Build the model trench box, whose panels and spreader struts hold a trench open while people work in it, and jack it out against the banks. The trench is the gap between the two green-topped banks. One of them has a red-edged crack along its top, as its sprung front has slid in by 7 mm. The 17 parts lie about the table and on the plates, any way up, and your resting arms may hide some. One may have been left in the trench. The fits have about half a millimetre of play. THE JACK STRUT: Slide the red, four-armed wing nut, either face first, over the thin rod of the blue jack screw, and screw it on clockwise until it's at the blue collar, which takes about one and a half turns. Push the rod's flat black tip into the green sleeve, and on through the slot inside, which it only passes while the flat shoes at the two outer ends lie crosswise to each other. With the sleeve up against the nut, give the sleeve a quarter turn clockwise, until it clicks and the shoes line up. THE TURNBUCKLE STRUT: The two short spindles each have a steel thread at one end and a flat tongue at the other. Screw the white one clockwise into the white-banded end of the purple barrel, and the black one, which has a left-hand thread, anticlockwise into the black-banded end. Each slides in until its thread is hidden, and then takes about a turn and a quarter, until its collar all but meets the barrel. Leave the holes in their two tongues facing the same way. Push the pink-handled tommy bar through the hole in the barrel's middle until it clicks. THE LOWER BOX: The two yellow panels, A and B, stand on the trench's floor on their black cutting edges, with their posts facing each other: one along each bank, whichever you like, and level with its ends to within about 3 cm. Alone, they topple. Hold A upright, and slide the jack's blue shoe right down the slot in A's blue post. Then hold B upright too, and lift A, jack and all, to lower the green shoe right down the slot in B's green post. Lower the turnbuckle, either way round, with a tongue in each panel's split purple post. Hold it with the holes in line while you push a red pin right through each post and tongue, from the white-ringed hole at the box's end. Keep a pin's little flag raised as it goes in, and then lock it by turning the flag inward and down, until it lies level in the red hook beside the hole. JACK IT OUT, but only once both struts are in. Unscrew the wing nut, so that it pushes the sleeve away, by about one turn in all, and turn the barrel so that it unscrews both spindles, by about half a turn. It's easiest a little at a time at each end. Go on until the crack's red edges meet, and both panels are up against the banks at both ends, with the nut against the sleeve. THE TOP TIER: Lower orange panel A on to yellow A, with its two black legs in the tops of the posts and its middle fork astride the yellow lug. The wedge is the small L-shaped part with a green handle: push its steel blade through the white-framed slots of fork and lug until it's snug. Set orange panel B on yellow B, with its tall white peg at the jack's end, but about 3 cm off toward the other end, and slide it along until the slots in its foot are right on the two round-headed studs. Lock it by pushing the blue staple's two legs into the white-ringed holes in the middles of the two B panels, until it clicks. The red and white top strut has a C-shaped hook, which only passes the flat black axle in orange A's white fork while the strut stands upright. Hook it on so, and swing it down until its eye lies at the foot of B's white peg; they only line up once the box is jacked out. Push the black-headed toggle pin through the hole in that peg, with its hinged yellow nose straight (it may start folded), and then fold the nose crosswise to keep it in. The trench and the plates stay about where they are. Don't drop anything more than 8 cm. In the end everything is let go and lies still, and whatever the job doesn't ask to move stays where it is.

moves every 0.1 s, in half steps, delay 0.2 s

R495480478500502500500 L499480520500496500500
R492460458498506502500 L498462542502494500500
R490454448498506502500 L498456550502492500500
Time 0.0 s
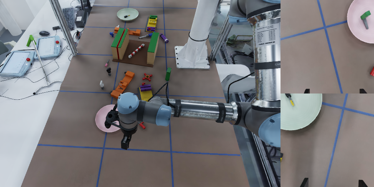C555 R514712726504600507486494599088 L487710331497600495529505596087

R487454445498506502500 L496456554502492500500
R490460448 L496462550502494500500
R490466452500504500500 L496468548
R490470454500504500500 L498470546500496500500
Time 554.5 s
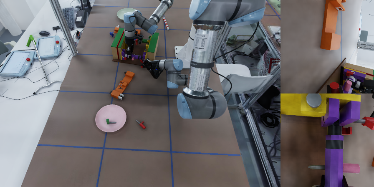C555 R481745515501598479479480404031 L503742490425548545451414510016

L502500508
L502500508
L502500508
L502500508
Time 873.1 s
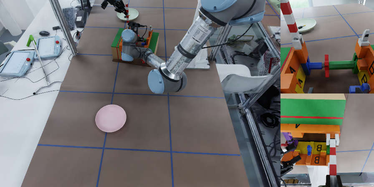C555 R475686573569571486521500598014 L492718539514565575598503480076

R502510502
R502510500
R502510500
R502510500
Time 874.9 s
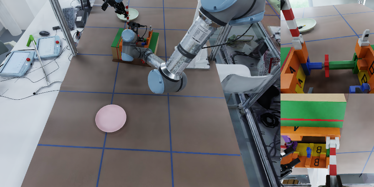C555 R475689573569571485521500598014 L492718539514565575598503480076

R508500498500500508490
R516500497503500518490
R524500495505500528490
R530502493506500536490
R532504493508500540490
R534504492508500542490
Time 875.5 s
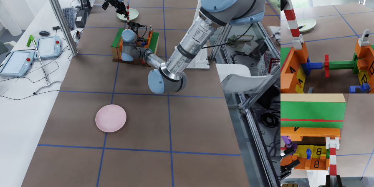C555 R476689573566574486521500598014 L492718539514565575598503480076

R536506492508500542490
R536508492508500542490
R534508494508500542490
R534510494508500542490
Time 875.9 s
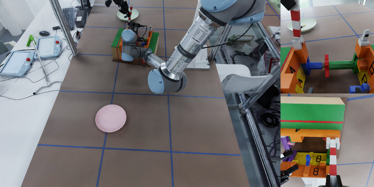C555 R480690572551585489521500598014 L492718539514565575598503480076

R532512495508500542490
R530512495508500542490
R530514493510500542490
R528514493510500542490
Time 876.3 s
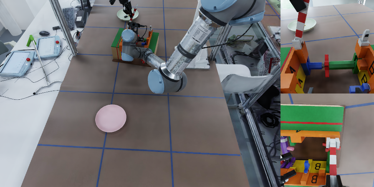C555 R484691571535593492521500598014 L492718539514565575598503480076

R528516493510500542490
R526516495508500542490
R526518495508500542490
R526518495508500542490
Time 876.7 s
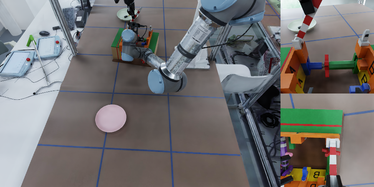C555 R488693570521598496521500598014 L492718539514565575598503480076

R524520495508500542490
R524520495508500544490
R522522495508500544490
R520522495508500542490
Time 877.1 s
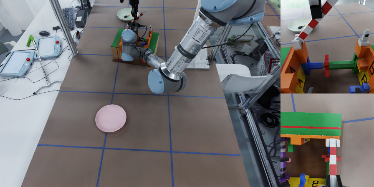C555 R491696569502600500520500598014 L492718539514565575598503480076

R514516495505500532490
R514516495505500530490
R512514495505500528490
R510514496505500526490
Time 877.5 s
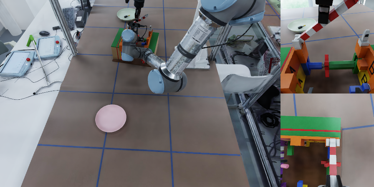C555 R494699569485599503520500598014 L492718539514565575598503480076

R510514496505500526490
R508514496503500526490
R508512498503500524490
R508510498503500522490
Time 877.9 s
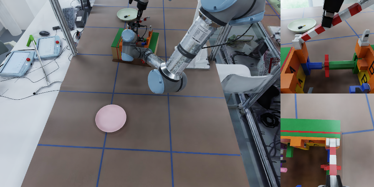C555 R495701569474596506520499598014 L492718539514565575598503480076

R506510498503500520490
R506508498503500518490
R504508498503500516490
R504508498503500516490
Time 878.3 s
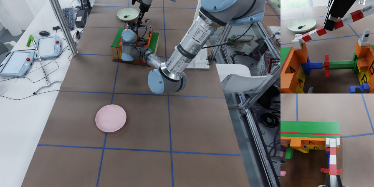C555 R496703568466594507520500598014 L492718539514565575598503480076

R502506498503500514490
R502506498503500514490
R502504498503500512490
R500504498502500510490
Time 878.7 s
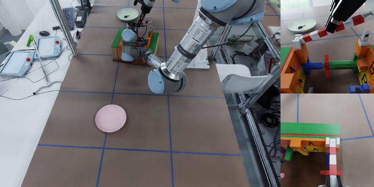C555 R497704568460591509520500598014 L492718539514565575598503480076

R500502498500500510490
R500502498500500510490
R500502498500500510490
R500504498500500510490
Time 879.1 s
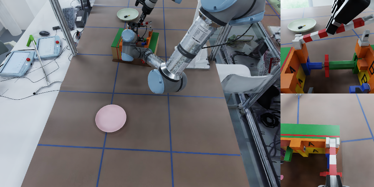C555 R497705568456589510521500598014 L492718539514565575598503480076

R500504498502500510490
R500504498502500510490
R502504498502500510490
R502504498500500510490
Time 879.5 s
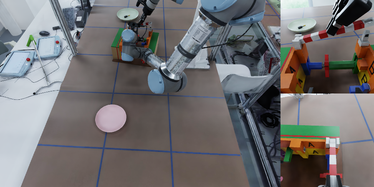C555 R498706568452587510521500598014 L492718539514565575598503480076

R500502498500500508490
hold
hold
R500496498
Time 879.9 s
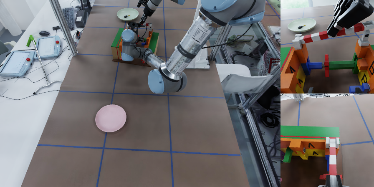C555 R498707568449585511521500598014 L492718539514565575598503480076

R500496498
R500496498
R500496498
hold
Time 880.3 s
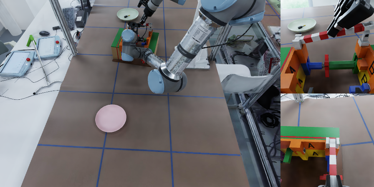C555 R498707568448585511521500598014 L492718539514565575598503480076

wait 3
R500502500498500502490
R500504500498500504490
R500506500496500508490
R502506502496500508490
R502506502498500508490
R502506502498500508490
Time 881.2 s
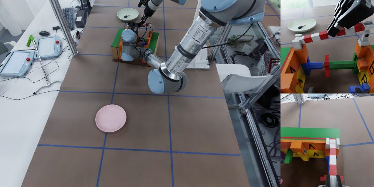C555 R498706568447584510521501598014 L492718539514565575598503480076

R502506502500500508490
R502508500500500508490
R502508500502500508490
R500508500502500508490
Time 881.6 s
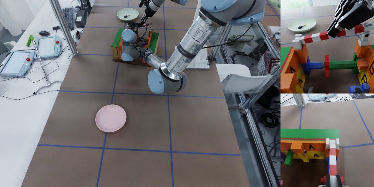C555 R498707568443582510520503598014 L492718539514565575598503480076

R500510500502500508490
R500510500502500508490
R502512500502500508490
R502510500502500506490
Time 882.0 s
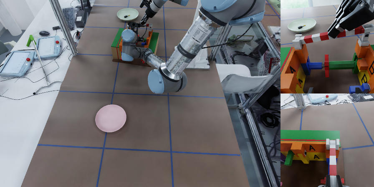C555 R498707568441580510520503598014 L492718539514565575598503480076

R502510500502500506490
R502512502502500506490
R502512502502500508490
R502512502502500508490
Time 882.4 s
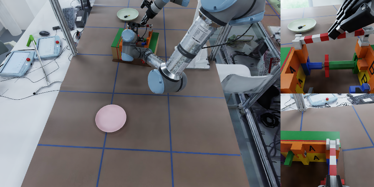C555 R498708568438578511520503598014 L492718539514565575598503480076

R502512502502500508490
R500512502502500508490
R500512502502500508490
R500512502502500508490
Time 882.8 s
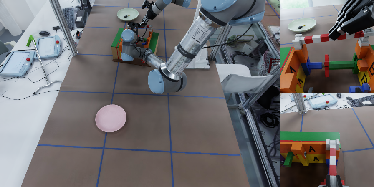C555 R498709568435575511520503598014 L492718539514565575598503480076

R500512500502500508490
R500512500502500508490
R500512500502500508490
R500512502502500508490
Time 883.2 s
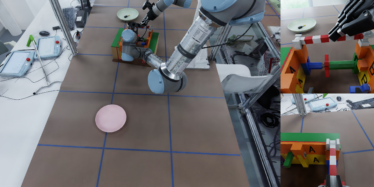C555 R498710568433573512520503598014 L492718539514565575598503480076

R500512502502500508490
R500510502502500506490
R500510502
R500508502
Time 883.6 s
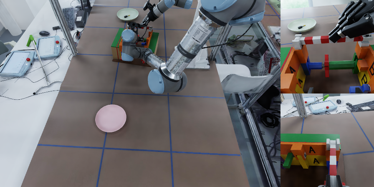C555 R499711568430571512520503598014 L492718539514565575598503480076

R500506502
R500506502
R500506502
R500506502
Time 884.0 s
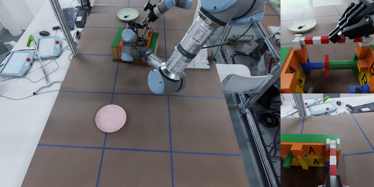C555 R499711568429570512520503598014 L492718539514565575598503480076

R500504502
hold
hold
hold
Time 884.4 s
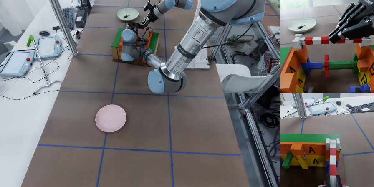C555 R498712568429569512520503598014 L492718539514565575598503480076

hold
R500500500500500500520
R500500500500500500520
R500500500500500500520
R500500500500500500520
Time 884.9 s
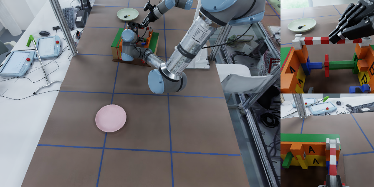C555 R498712568429569512520503598014 L492718539514565575598503480076

R500498500500500500515
hold
hold
hold
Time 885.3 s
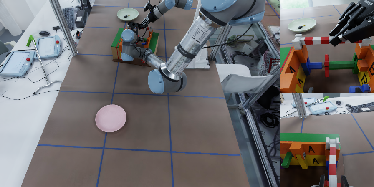C555 R499712568429570513520502598034 L492718539514565575598503480076

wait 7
R512490497
R524478497
R550452492
R573430487
R564438497494508496500
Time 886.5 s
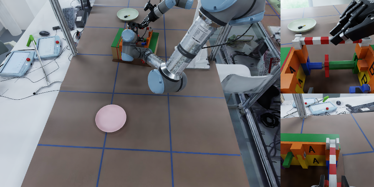C555 R500710568429570513520502598034 L492718539514565575598503480076

R546452508490516492500
R523472523483524489500
R508486534479530487500
R498494538479532487500
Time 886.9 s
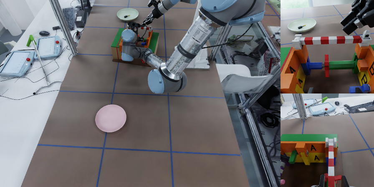C555 R506704567430570513521504598034 L492718539514565575598503480076

R492498540479532487500
R488500543481532487500
R484502545481532487500
R486502541485528489500
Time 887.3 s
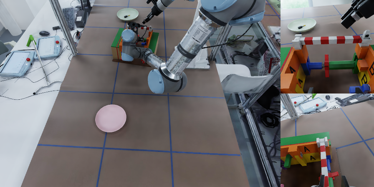C555 R507702571436576515535511593034 L492718539514565575598503480076

R484502543486526491500
R484504543488526491500
R482504545488526491500
R480504545488526491500
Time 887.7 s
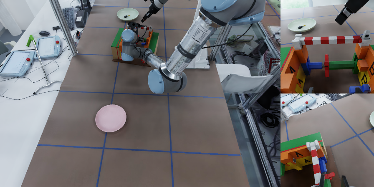C555 R506702575442579517545515588034 L492718539514565575598503480076

R484504537490522492500
R484504537490522492500
R482506539492522492500
R480508541492522492500
